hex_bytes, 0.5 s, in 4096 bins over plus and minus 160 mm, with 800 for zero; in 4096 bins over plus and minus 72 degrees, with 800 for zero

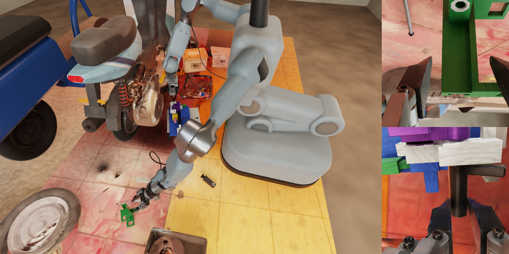R -126 948 1083, 0 100 8, -100 0 -9, 16. L -299 1028 332, -68 70 -21, 31 1 -95, 51. Camera 1126, 0 76 65, 100 0 0

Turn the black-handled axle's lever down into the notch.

7F28058007FB7FD8059B28008008008008008007E1
